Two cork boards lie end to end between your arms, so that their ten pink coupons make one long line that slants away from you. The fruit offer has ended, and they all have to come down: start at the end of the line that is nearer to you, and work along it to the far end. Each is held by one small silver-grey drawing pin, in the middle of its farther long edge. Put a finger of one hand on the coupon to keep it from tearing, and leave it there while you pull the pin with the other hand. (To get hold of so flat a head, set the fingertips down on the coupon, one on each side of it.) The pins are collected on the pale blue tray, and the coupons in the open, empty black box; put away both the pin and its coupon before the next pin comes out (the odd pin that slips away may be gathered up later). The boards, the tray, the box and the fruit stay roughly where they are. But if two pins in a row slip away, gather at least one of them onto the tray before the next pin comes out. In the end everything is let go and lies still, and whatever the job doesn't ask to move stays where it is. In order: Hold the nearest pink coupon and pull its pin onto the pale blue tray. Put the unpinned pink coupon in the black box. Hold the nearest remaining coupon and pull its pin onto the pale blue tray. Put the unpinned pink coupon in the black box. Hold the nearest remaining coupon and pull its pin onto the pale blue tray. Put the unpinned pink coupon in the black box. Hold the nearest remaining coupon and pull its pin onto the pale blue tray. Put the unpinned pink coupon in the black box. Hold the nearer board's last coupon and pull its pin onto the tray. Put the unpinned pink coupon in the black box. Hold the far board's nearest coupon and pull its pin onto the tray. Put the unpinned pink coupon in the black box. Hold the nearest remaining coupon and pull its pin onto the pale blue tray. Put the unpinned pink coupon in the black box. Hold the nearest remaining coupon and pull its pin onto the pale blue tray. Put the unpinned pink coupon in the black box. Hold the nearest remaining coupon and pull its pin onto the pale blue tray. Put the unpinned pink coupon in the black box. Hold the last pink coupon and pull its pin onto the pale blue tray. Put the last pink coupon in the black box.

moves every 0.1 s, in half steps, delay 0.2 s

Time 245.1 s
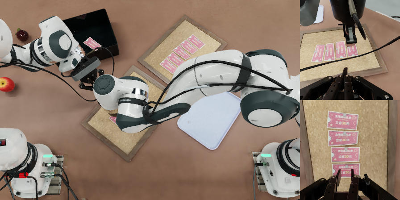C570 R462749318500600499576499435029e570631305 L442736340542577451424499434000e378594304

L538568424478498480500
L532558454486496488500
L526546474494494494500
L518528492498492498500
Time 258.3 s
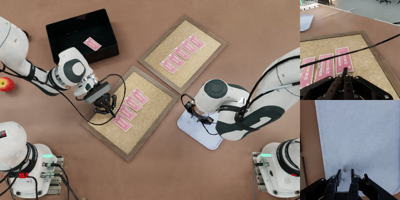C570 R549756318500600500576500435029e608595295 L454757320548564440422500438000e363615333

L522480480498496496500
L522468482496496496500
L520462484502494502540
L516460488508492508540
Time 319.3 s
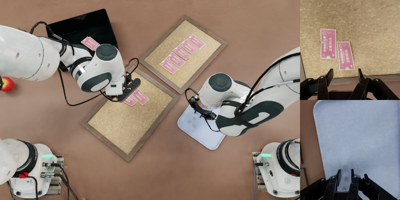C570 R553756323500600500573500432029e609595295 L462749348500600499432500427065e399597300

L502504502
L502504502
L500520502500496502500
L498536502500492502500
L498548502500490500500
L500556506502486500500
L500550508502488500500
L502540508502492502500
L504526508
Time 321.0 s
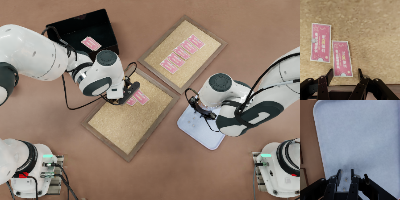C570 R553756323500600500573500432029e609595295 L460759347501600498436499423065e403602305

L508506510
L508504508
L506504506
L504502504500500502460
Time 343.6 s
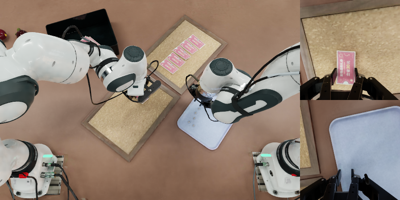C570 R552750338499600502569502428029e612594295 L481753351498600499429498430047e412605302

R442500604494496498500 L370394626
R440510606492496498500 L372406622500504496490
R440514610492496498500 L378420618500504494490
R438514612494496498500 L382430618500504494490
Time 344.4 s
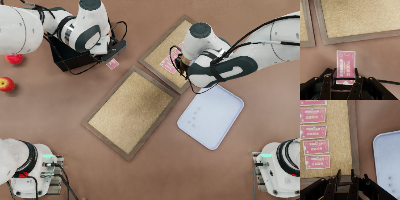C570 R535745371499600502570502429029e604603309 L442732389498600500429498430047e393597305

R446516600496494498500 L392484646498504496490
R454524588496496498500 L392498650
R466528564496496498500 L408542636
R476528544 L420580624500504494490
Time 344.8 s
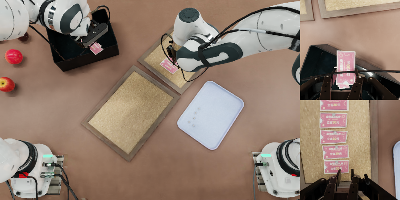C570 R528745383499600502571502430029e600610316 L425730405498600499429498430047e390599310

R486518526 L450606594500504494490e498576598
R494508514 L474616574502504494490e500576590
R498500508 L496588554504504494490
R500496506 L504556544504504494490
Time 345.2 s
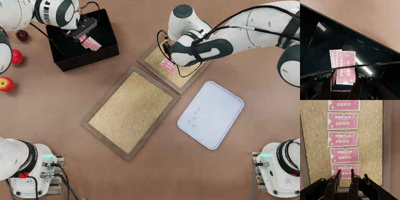C570 R525749390499600501571502430029e597616321 L412742418497600498429497430047e391608322

R502496504 L508518540504504494490
R502496504 L508494536504504492490
R500498504 L506480534506502492490
L504480532504502492490
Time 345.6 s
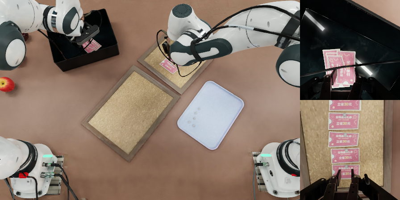C570 R525749390500600501572501431029e597616321 L411756420497600497429496430047e392615330

L502482528504502492514
R498504500 L502484528504502492512
R498504498 L504484528504502492512
R496500496 L504484528504502492505
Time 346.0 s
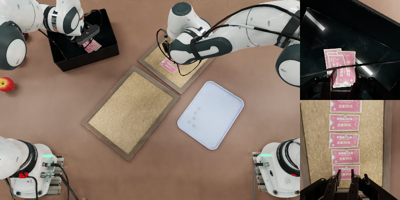C570 R525749391501600500572500431029e597616322 L411756420497600497429496430054e392616330

R496498496 L504484528504502492500
R498498498 L504484528504502492500
L502486526504502494500
L500490518
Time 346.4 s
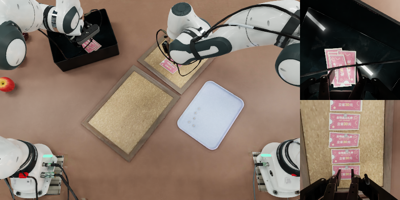C570 R524749390500600500573500431029e597617322 L411755422498600498429498430059e392616331

L502494508
hold
L504500498
hold
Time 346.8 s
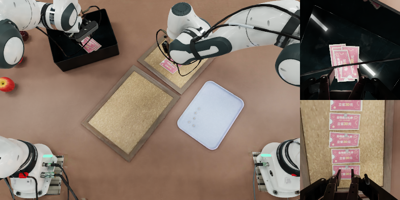C570 R525749390500600500573500431029e597617322 L411754424500600499428500430059e391616331

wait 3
L500480498
L502460496
L510408494
L516360488
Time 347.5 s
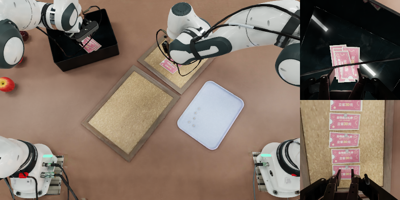C570 R525749390500600500573500431029e597617322 L412753425500600500428500431059e390614330

L544330472498500502460
L566322458498500502460
L602364440498498504460
L628412430498498506461
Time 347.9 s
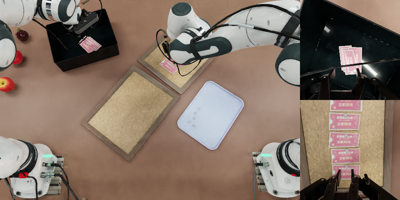C570 R525749390500600500573500431029e597617322 L417737425503600500427502431048e390610325

L646460424496492504477
L652490426494486500486
L650500430490476490500
L650500438486468480500
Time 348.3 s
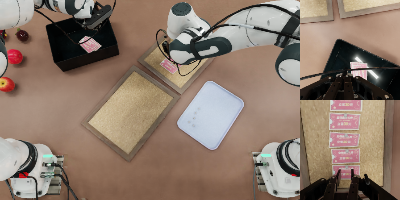C570 R525749390500600500573500431029e597617322 L439723416505600499428503431000e392604316

L654506444482458468500e514514512
L658514450480452460500e512518518
L656536452476446454500
L650556454474444452500
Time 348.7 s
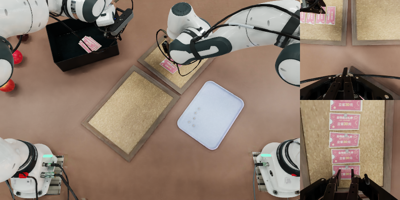C570 R525749390500600500573500431029e597617322 L465722404519598494440507420000e397605316

L638582456474442452500
L630602456474442454500
L614604462476448458500
L602600470478454460500
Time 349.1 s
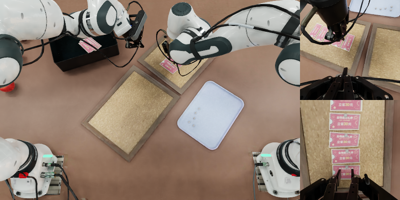C570 R525749390500600500573500431029e597617322 L490730398547588492467509406000e400610321

L584580484482464466500
L574562498486470470500
L558538510490480480500
L544522514494488486500
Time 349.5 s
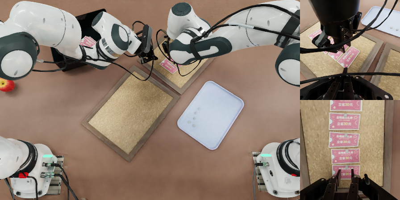C570 R525749390500600500573500431029e597617322 L506746391565576496491503400000e403621329

L528506514498494492500e496530522
L518496510500496494500
L510490506
L506490502
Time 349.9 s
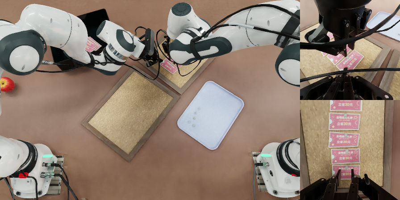C570 R525749390500600500573500431029e597617322 L512751392570571499499499400000e403628335

L506492500
L506494500
L504496500
hold
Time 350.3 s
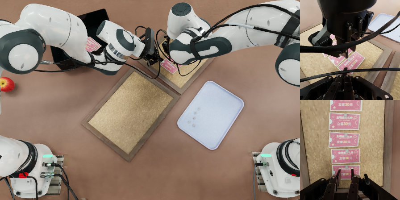C570 R525749390500600500573500431029e597617322 L512750393571570499499499400000e403629336

hold
hold
hold
hold
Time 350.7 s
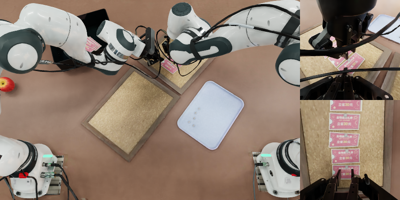C570 R525749390500600500572500431029e597617322 L512749393571570499499500400000e402629336

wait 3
R500516500 L506512500
R502532500500502500500 L512524500
R502544500 L516532500
R502554502500504500500 L520538502
R500554508 L518534502
R498552512 L514528502
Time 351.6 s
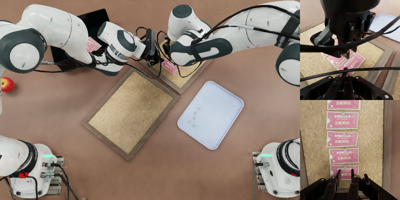C570 R525751389500600500572500431029e597617322 L513752393572570499499499400000e403631337

R496544514 L510520500
R494538514 L506514500
R494530514 L504510498
R492526514 L502512496
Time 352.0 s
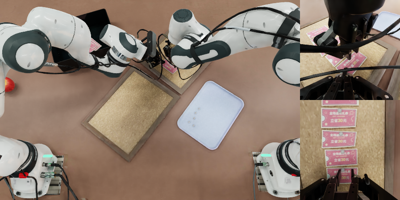C570 R526756388500600500571500430029e596618323 L515756393572569499499499400000e404634338

R492524516 L502512496
R492524516 L502514496
R492524516 L502514496
R492524516 L502514496
R492522514 L502514496
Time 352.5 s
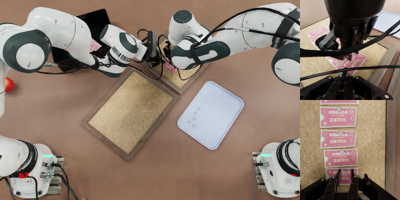C570 R526756388500600500571500430029e596619324 L515756393572569499499500400000e404635338

R492516512 L502514496
R492510508 L502514496
R496510504 L502514496
R500508500 L500514496
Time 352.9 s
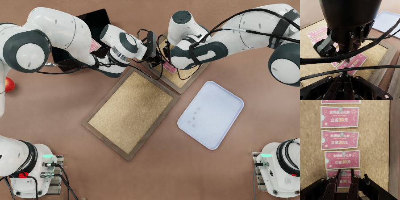C570 R525758390500600500571501430029e595621324 L515756393572569499499500400000e404635338

R502508498 L500514496
R502506498498500500471 L500512496
R502506498498500500471 L500514496
R502506498498500500472 L500514496
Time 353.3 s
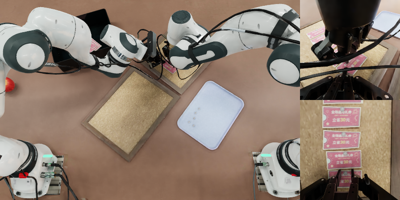C570 R525758390500600501571501430029e595621325 L515756393572570499499500400000e404635338

R502506496498500500488 L500514496
R504506494498500500491 L500512496
R504506494498500500491 L500512496
R504506494498500500491 L500512494
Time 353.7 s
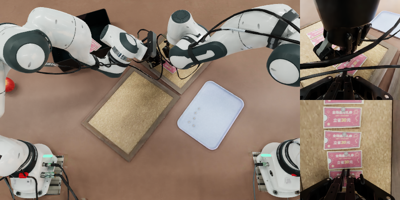C570 R525758391500600501571501430009e595621324 L515756393572570499499500400000e404635338

R504506494 L500512494
R504506494 L500512494
R504506494 L500512494
R504506494 L500512494
R504506494 L500512494
R504506494 L500512494
R504506494 L500512494
R504506494 L500512494
R502498496 L500512494
R502490496 L500512494
R502478496 L500512494
R502466496 L500512494
R508444492 L500512494
R514424488 L500512494
R552414454 L500512494
R590406422 L498512494
R630418386 L498512494
R656434360 L498512494
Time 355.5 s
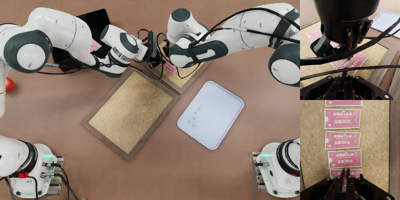C570 R526755390500600501571500430009e596619323 L515756393572570499499500400000e404635338

R668448346 L496502496
R670456340 L496494498
R666462342 L496480498
R664464346 L496468498
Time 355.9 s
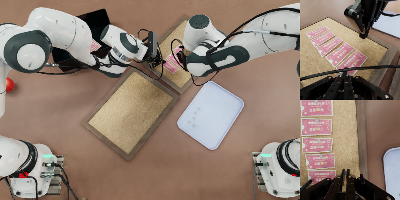C570 R546751374502600500570499429009e606605312 L515756393572570500499500400000e404635338

R642486366 L498464496502508510514
R624506384 L500458494504514516510
R588516416 L514456478508526530508
R560518442 L528456464514536540500
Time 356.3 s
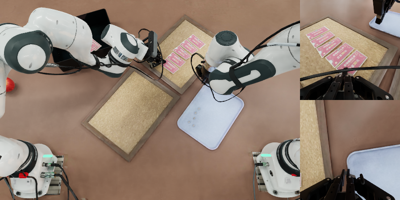C570 R566752357501600500571499429009e613597303 L516756393570572499496502400013e407634336

R536508466 L548458450520548554500
R524502480 L560460442524554562500
R520500488 L560466446526558566500
R518502488 L554472456528558566500
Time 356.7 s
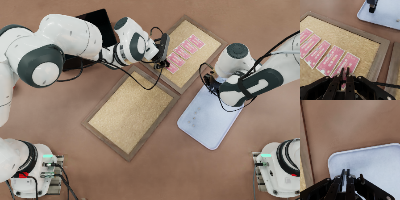C570 R571756351500600500570500429009e615596302 L523755386549587491470507405010e419632326

R518502488 L538482476526554562500
R518500488 L526492494526548560500
R518500488500496500520 L512498512520536548500
R518500490500496500520 L506496524516524536500
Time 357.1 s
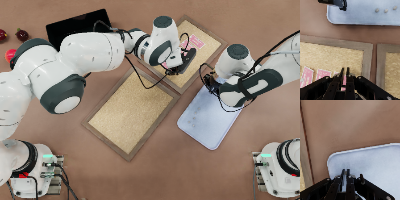C570 R571757351500600500570500429009e614596302 L532752374516598493438505422010e432637314

R518498490502496500520 L498492532512510522500
R518498492502498500510 L488484536508500514500
R516496492 L482478534506496510500
R514496490 L478472530504494508500
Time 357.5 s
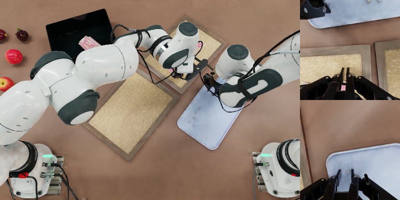C570 R572757351500600500570500429029e614596303 L535755373503600498428501431010e438646311

R512496490 L478470526502494508500
R510496490 L478470522502494508500
R510494492 L482474518502494506500
R508494494 L488482510
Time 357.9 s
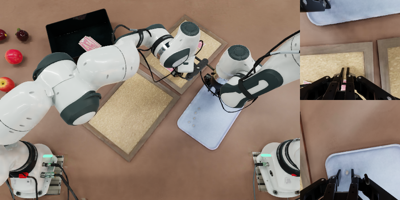C570 R572757351500600500570500429029e614596303 L534755375502600499428500431010e439648312

R506492498 L492490502
R504490500 L494496498
R502490500 L496498498
R502490500 L496498498
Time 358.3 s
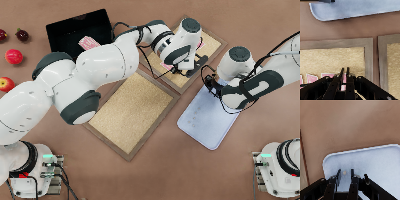C570 R573758350500600500571500429029e615596303 L533752377500600500429500429010e438647312

R502490500 L498498496
R502492500 L498498496
R502494498 L498500494
L498500494
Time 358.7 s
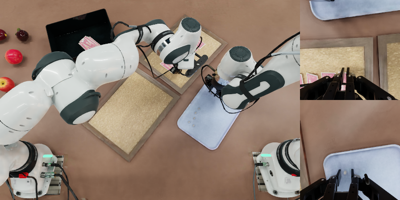C570 R573757350500600500571500429029e615596302 L532752378500600500430500429010e438647312

L498502494
L498502496
hold
hold
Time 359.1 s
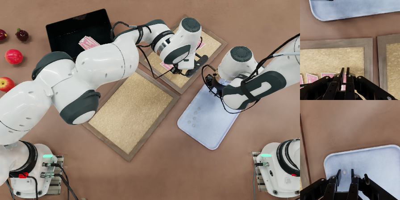C570 R573756350500600501571501430029e615595301 L532752377500600500430499429010e438647312

hold
hold
hold
hold
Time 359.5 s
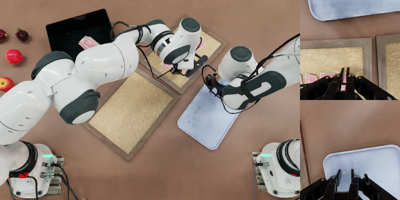C570 R573756349500600500571500430029e615595301 L532752377499600499430499429010e438647312

hold
L502512502
L502522502
L502532502
L504538504
L506538506
L508534506
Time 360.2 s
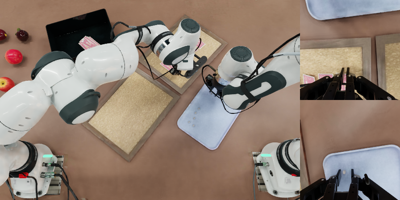C570 R573756350500600500571500430029e615595301 L531753376499600499430498429010e438647312

L510526508
L510520508
L510514508
L510512508
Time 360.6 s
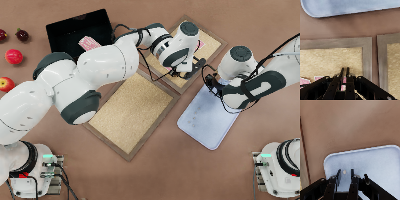C570 R573756350500600500571500430029e615595301 L531757376499600499430498429010e438648312

L510510508
L510510508
L510510508
L510508506
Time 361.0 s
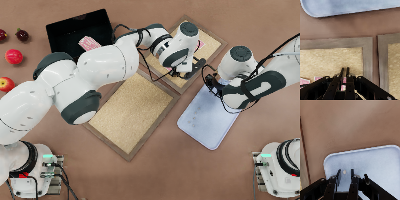C570 R573756350500600500571500430029e615595301 L531757376499600499430499429010e439648312

L508504506
L508504504
L504504506
L502504506
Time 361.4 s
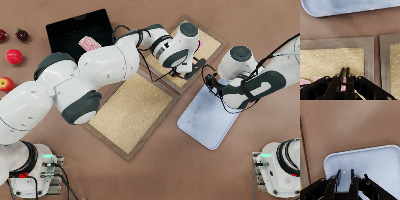C570 R573756350500600500571500430029e615595301 L532758377499600499430499429010e439649312

L496504506
L492504506
L488504508
L486504510
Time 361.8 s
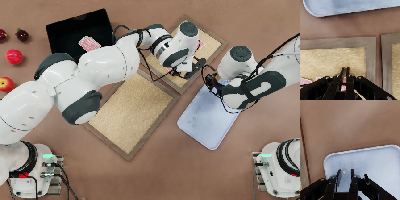C570 R573756350500600500571500430029e615595301 L532758378500600500430500429010e439650313

L482504514
L478504514
L472504516
L468504518
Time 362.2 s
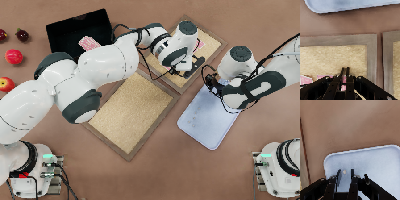C570 R573756350500600500571500430029e615595301 L531758380500600500430500428010e438650314

L464504518
L460504516
L462504512
L462504508
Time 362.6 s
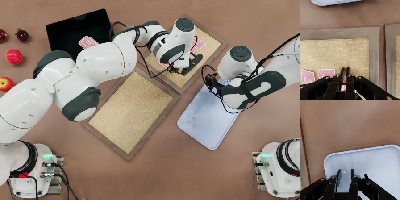C570 R573756350500600500571500430029e615595301 L529758383501600500430501428010e437650315

L466504500
L470504494
L472500490
L474496488
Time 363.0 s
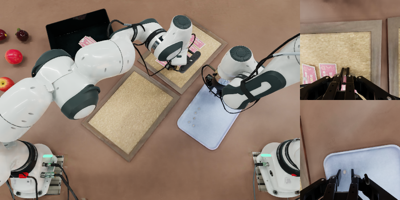C570 R573756350500600500571500430029e615595301 L527758386501600500430501428010e437650316

L474482488
L474470488
L464462496498502502540
L456454506498502502540
L440454522498502502540
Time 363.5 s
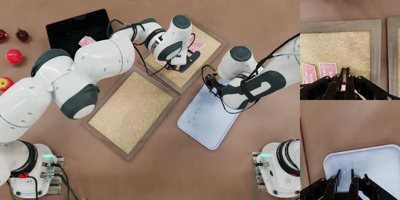C570 R573756350500600500571500429029e615595301 L527757386501600500430501429011e436649316

L426456534498502504539
L418466542498500504526
L416474544496500504513
L424482536
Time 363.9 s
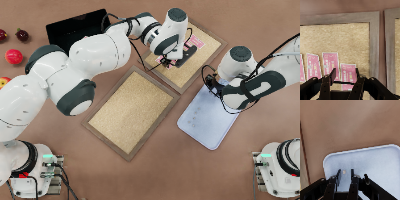C570 R573756349500600500571500429029e615595301 L520752393501600501430501429065e433645318

L432486528
L448486512
L460486500
L472484488
